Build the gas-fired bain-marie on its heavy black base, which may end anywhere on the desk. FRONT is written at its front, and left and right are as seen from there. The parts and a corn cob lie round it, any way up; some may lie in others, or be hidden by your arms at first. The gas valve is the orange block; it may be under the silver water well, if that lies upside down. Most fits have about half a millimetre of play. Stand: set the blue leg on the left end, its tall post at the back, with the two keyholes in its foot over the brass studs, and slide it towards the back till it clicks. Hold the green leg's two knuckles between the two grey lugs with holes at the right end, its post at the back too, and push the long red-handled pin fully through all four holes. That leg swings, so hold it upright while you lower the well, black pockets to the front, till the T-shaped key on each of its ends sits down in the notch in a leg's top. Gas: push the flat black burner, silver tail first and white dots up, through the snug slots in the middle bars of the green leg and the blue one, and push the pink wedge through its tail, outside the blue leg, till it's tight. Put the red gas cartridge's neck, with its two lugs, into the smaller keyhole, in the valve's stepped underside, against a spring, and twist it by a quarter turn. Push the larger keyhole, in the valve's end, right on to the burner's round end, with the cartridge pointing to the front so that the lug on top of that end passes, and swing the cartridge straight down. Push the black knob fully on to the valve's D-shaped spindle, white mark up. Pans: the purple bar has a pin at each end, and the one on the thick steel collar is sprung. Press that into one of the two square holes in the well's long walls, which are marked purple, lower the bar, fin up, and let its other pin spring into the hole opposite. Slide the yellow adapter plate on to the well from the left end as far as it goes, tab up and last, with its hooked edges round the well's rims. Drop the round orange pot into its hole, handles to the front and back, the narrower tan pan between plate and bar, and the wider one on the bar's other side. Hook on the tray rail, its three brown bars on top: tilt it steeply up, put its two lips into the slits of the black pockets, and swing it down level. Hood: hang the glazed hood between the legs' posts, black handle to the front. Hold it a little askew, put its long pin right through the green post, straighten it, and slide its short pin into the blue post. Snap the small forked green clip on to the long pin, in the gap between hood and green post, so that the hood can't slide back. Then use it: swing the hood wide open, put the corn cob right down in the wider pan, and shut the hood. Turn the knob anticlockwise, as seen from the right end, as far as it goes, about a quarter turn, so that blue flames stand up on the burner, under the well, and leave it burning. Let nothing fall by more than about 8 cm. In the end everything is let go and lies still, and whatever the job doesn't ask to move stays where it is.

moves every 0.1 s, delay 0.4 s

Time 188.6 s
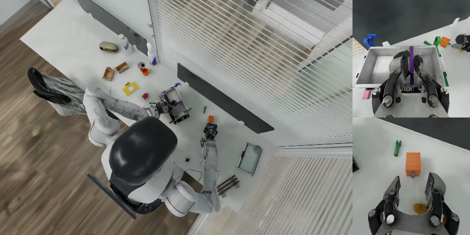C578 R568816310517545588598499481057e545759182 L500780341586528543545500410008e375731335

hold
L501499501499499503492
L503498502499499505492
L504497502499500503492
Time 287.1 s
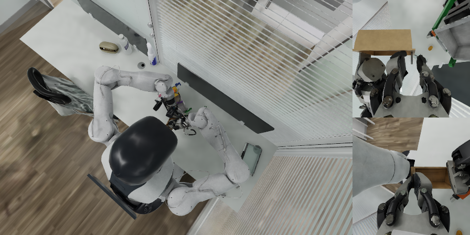C578 R486757297424565495537549579003e569701231 L498770313526576441535549580021e404701351

L496489509
L492477518
L488474523497497499500
L484478519493494499500
L474487513484488499523
L467493508477483498523
L457499506472478498513
L453499505470475498500
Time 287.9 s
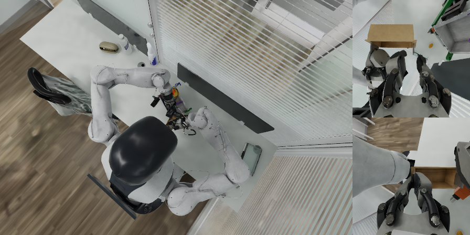C578 R486757297424565495537549579003e569701231 L493761319528572437533554577021e396700350

L457501505476477499500
L464502503482481500500
L475500501487486499500
L480500500491489500500
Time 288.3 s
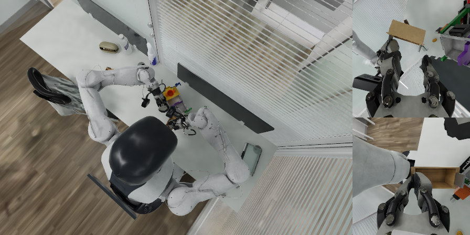C578 R486757297424565495537549579003e569701231 L479757322552543427516580558043e377702343

L472498502487483500500
L460497505482476499500
L447499507477471501500
L442497509474468502500
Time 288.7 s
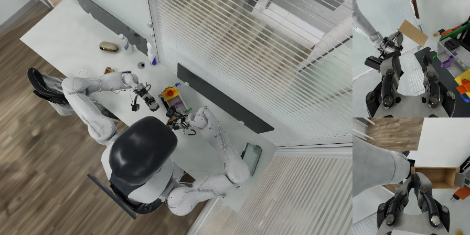C578 R486757297424565495537549579003e569701231 L467757323568529433505590544043e361701332

L438496511474468504500e477463451
L436495512474469505500e486459453
L435495514473470508500
L435494516471471509500
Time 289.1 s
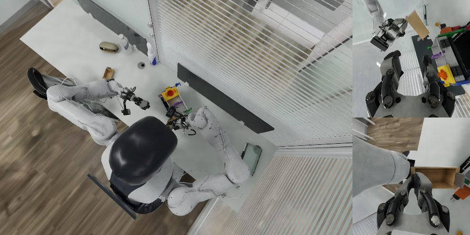C578 R486757297424565495537549579003e569701231 L449754327591511460494599513043e349693316

L436491520471473510500
L437491523470474512500
L440491527470477515500
L442492528470479516500
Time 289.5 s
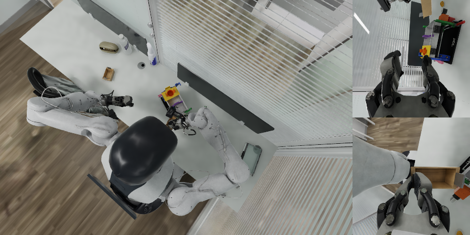C578 R486757297424565495537549579003e569701231 L423751335599511500489594469043e344678297

L448495531470481518500
L451499533470482520500e529464518
L460503533473485520500e528472527
L466508531475487520500
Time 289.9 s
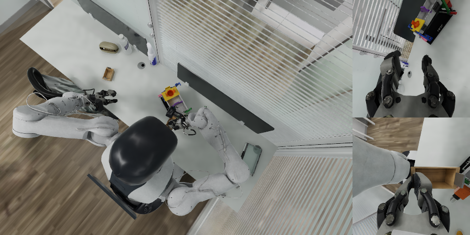C578 R486757297424565495537549579003e569701231 L398748346591536523492567427043e349662287

L478508524482490515500
L486507518488493511500
L488510518488492510500
L487513521487491511500
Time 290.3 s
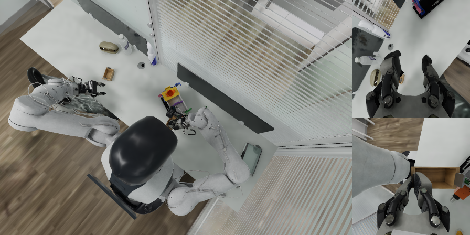C578 R486757297424565495537549579003e569701231 L381750359570568521500529404043e358651293

L483526530483485516500
L478537539480479520500
L477546540482475518500e529521563
L476551540485473517500e531531563
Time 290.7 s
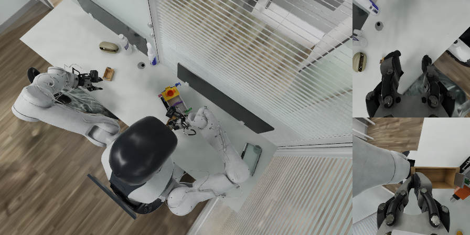C578 R486757297424565495537549579003e569701231 L374755367555582515509511401043e364650304

L472556535488472514500
L473557534493471511500
L472557532499470506500
L474555531504470502500
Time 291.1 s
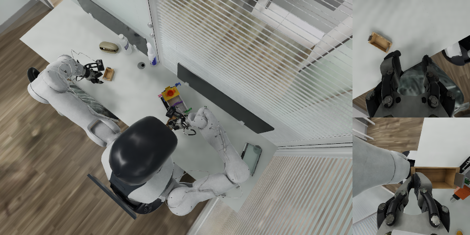C578 R486757297424565495537549579003e569701231 L365772384528596508546494411043e371659323

L477547525507474498500e470548497
L484539521510479495500e468541489
L491527516510484495500
L495518511507489496500
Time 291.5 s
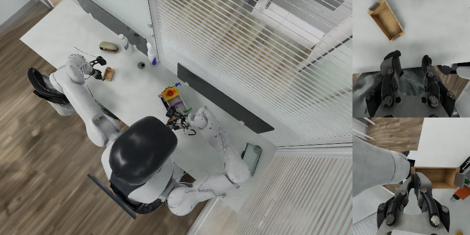C578 R486757297424565495537549579003e569701231 L354794399514598515580498440043e372677336

L499507508504495498500
L499502503
hold
hold
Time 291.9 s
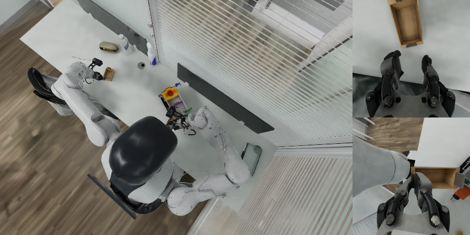C578 R486757297424565495537549579003e569701231 L349807405514594530592499461043e363690334

hold
hold
R500500511503503496497
R499499521505506492497
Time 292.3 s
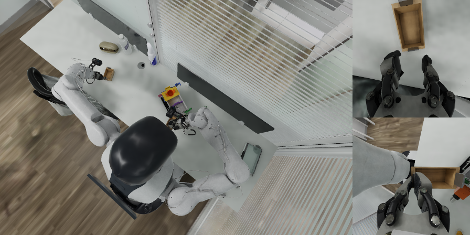C578 R486757297424565495537549579003e569700231 L348807406514594531592499462043e362692333

R497497522506506491497
R497498520506506492497
R498500533509512489497
R498502548512518484497
R496505557512520481497
R496510561510521479497e470494542
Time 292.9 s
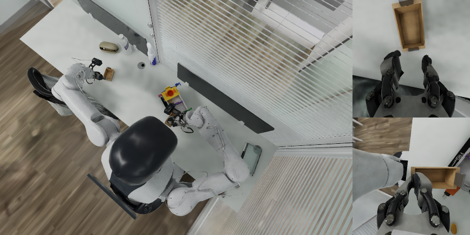C578 R486757306432573507550539578003e566697235 L348807406514594531592499462043e362692333

R496513555507518484497e470503540
R494513545504514491497
R497512533502511495497
R498509525501508498497
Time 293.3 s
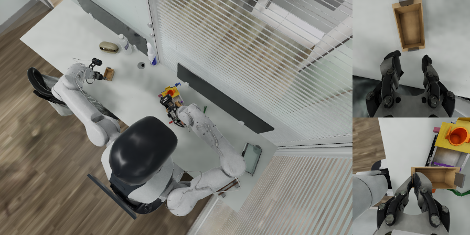C578 R486759329461584537579509561003e560693243 L348807406514594531592499462043e362692333

R500505513500504499497
R500502504
hold
hold
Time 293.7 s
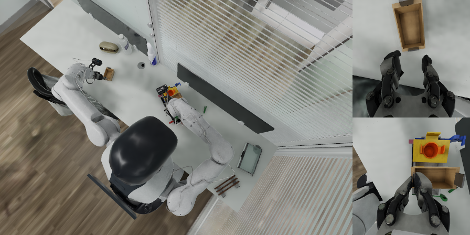C578 R485763343475586545587500549003e551694254 L348807406514594531592499462043e362692333

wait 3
R501505501
R501509501
R501510501
R500506501
R499505500
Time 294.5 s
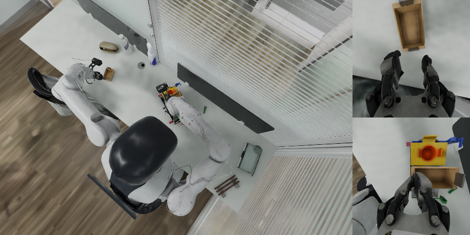C578 R485764345476586546589500547003e549695256 L348807406514594531592499462043e362692333

R499506500
R499507500
R499507500
R499505501
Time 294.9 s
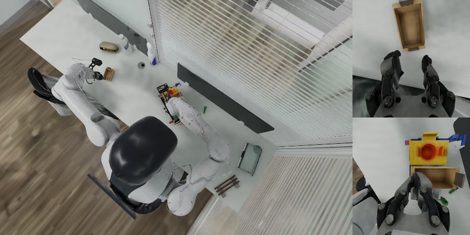C578 R485767345477586546589500546003e549696256 L348807406514594531592499462043e362692333

R499502501
hold
hold
hold
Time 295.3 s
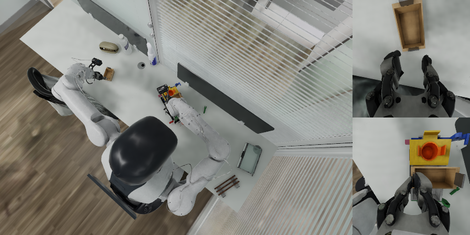C578 R485770345477586545589500546003e549698257 L348807406514594531592499462043e362692333

R499503501502500501497
R498505501
R499507499
R499507500
R499507500
R500507500
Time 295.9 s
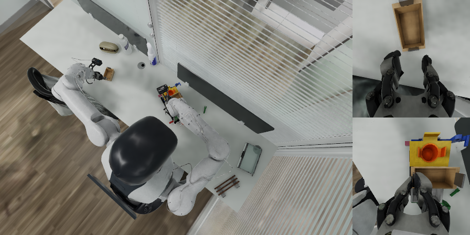C578 R485771345476585547589499546003e549698257 L348807406514594531592499462043e362692333

R501506500
R501507500
R500506500
R500507500
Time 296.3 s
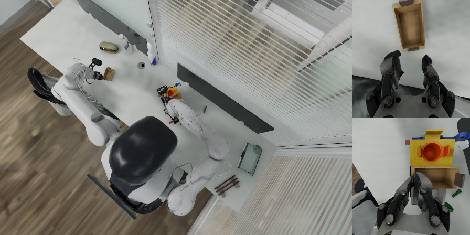C578 R484774345476585547589500547003e549700257 L348807406514594531592499462043e362692333

R500507500
R500507500
R500506500
R500507500
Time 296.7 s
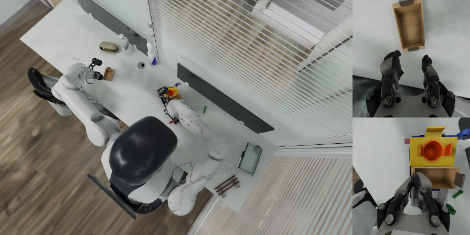C578 R484776345476585547589500547003e549701257 L348807406514594531592499462043e362692333

R500507500
R500507500
R500507500
R500506500
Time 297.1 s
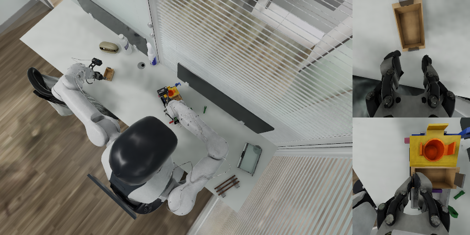C578 R484779345476585547589500546003e549703257 L348807406514594531592499462043e362692333

R500506500
R499507500
R499507500e501509499
R500504500e501507499
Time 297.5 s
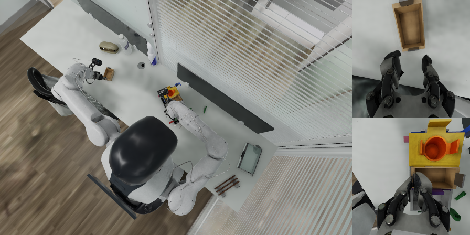C578 R485781345476585547589499546003e549704258 L348807406514594531592499462043e362692333

hold
R500500500
hold
hold
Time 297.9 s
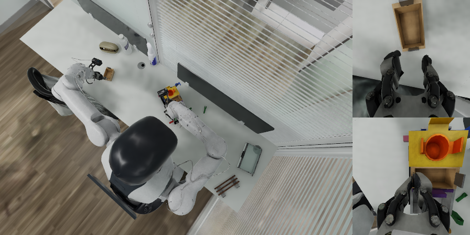C578 R484784346476585547589499546003e548706258 L348807406514594531592499462043e362692333

hold
hold
R501501498
R501501497499500500497
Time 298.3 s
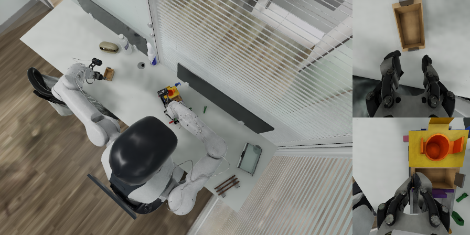C578 R484784345476585547589499546003e548706258 L348807406514594531592499462043e361693332

R501501497
R501501498
R501501498
R501501498
R501501498
R501501498
R501501498
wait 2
L503508502
L505514504
L506514505
L505509506
L508504508502498497500
L511502511502499497500
L505503506
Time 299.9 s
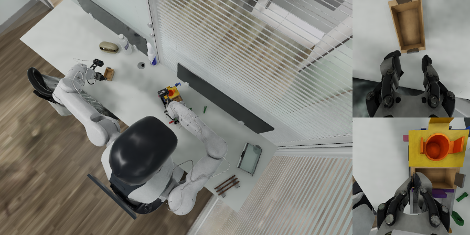C578 R485784345476585547589500546003e549706258 L348812406512595530592501460043e357700329

L504505504
L503504504
L503505503
L503505503
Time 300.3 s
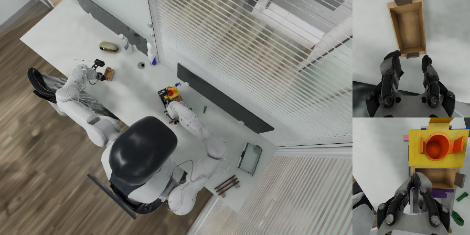C578 R485784345476585547589500546003e549706258 L350815408513594530592500462043e353710323

L503503502
L502501501501500499460
L501500500500500499460
L501500500500500500470
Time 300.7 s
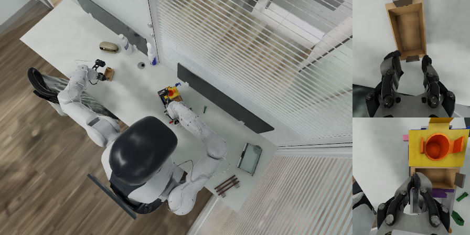C578 R485784345476585547589500546003e549706258 L350817409513594531592500462043e353714322

L501500501500500500471
L501500500500500500471
hold
hold
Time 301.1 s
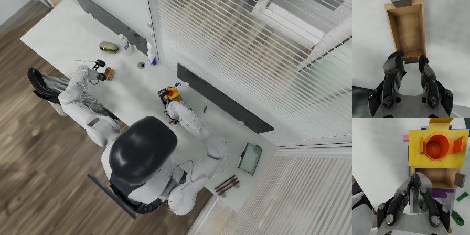C578 R485784345476585547589500546003e549706258 L350817409513594531593499462029e353715322

hold
hold
R500500500500500500517 L501491500
R500500500500500500517 L501483500
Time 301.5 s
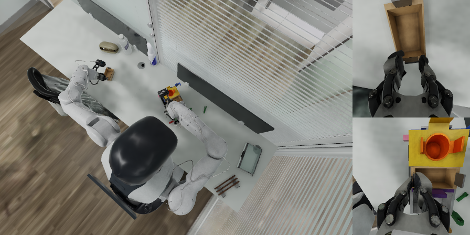C578 R485784345476585547589500546003e549706258 L350817409513594531593499462029e353714322

R499499500500500500513 L499477502
R499499501 L498477501
R502488495 L499486499499502501490
R502487496 L494495495499502504490e485516480
R505480495 L494495494e471533465
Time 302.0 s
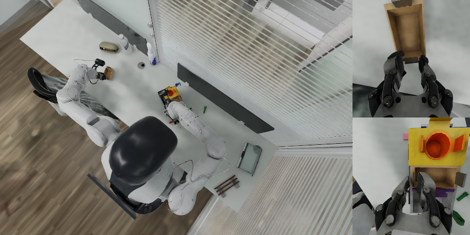C578 R485784345476585546589500546019e549706257 L351811409515594532593498463029e354707325

R505480492 L503493501e472536465
R505480494 L509494504e475536469
R502489498 L509497503e478536472
R501495501 L509498504e480536474
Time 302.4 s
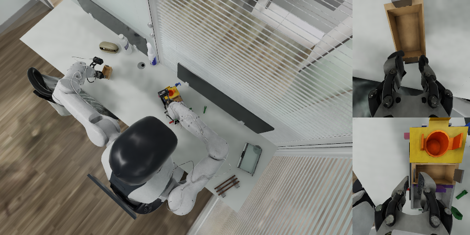C578 R486781342476586545588500547019e551704256 L348807408512594530593500462029e357697329

R500497501 L508499504e482534476
R500498501 L508499505e484533478
R500498501 L507498505e485531480
R500498502 L507498504e486530481
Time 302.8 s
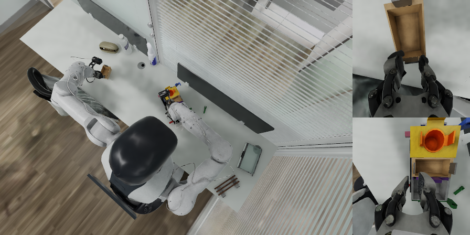C578 R487776340476586546588500547019e553701254 L349806408512594531593500463029e355697327

R500498502 L507498505e487528482
R500498502 L505499504e488526483
R500498502 L506499504e490524486
R500498502 L509501504e493521489
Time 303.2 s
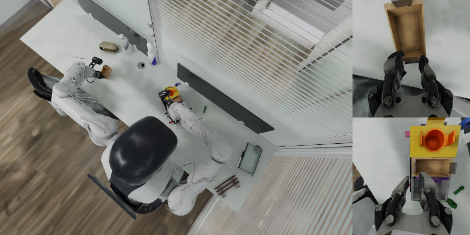C578 R487776340476586546588500547019e553701254 L349806408512594531593500462029e353699325

R500498501 L512502504501500497490e497516494
L510499506501500497490
L504498504
L500499502
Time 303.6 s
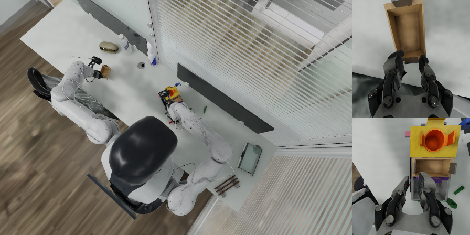C578 R487776340476586546588500547019e553701254 L348806407511595530593501462029e351702322

L500498502
L501498502
L501498502
hold
